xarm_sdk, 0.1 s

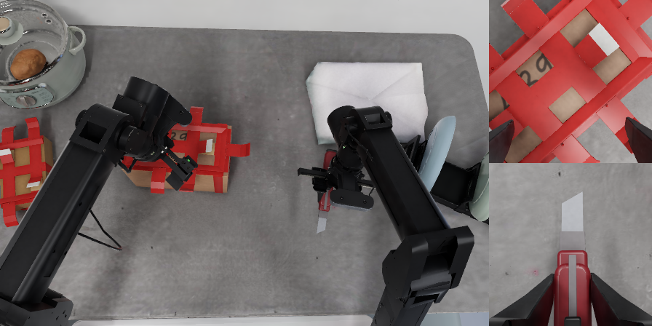R 329 -226 90, -34 11 -93, 17 98 6, 28. L 397 111 195, 20 -22 -96, -71 -70 1, 88. Camera 147 2 880, 32 -5 -95, -2 -100 5
right.set_servo_cartesian([329.0, -226.3, 90.4, 176.5, -20.7, 171.4])
right.set_gripper_position(268)
left.set_servo_cartesian([397.1, 110.7, 194.6, 179.3, -17.1, -45.1])
left.set_gripper_position(850)

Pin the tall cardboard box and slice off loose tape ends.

right.set_servo_cartesian([330.6, -225.7, 92.5, 176.1, -20.2, 171.1])
right.set_gripper_position(0)
left.set_servo_cartesian([397.0, 110.8, 194.5, 179.3, -17.1, -45.0])
left.set_gripper_position(816)
